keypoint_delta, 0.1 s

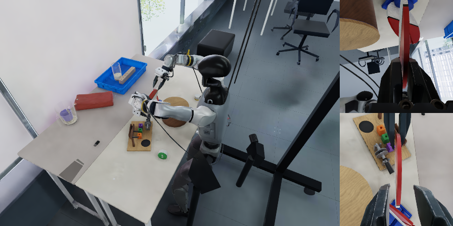R -70 753 967, -47 74 -49, -85 -21 49, 26. L -114 787 899, 28 60 75, -86 -19 48, 5. Camera 966, 1 70 71, 100 -1 0

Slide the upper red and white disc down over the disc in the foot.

R494510494506499496498499501 L500500500504501498496499502
